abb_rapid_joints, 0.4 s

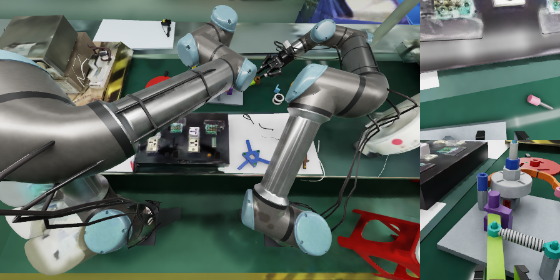R joints 69 -32 43 -56 -50 32, 734 -268 96, -28 79 -54, 94 33 1, 30. L joints 47 -66 84 -102 -81 -34, 576 15 170, 5 17 -98, 14 97 18, 30. Camera 76 1 753, 38 0 -93, 1 -100 0
T_ROB_R: MoveAbsJ [68.8,-31.8,43.2,-56.2,-50.5,31.7], vmax, fine, tool0;
T_ROB_R: g_MoveTo 29.8;
T_ROB_L: MoveAbsJ [47.4,-66.5,83.7,-102.4,-80.7,-34.3], vmax, fine, tool0;
T_ROB_L: g_MoveTo 29.6;

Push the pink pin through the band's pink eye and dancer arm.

T_ROB_R: g_MoveTo 29.4;
T_ROB_L: MoveAbsJ [47.1,-66.0,85.8,-103.9,-77.9,-19.7], vmax, fine, tool0;
T_ROB_L: g_MoveTo 30.2;
